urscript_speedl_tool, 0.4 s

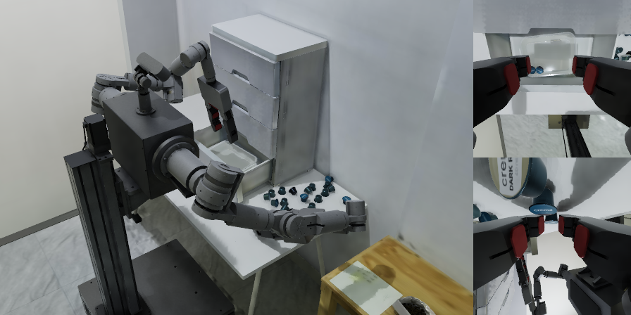R 91 1287 1397, -74 42 52, -58 -2 -82, 42. L -54 1091 1793, 18 97 14, 55 1 -83, 106. Camera 1316, 0 56 83, 100 0 0

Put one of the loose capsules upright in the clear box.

speedl(in_tool([0.000, 0.002, 0.016, -0.01, 0.00, -0.02]), a=5) # right
rq_move(197) # right
speedl(in_tool([0.000, 0.000, 0.001, 0.00, 0.00, -0.01]), a=5) # left
rq_move(0) # left
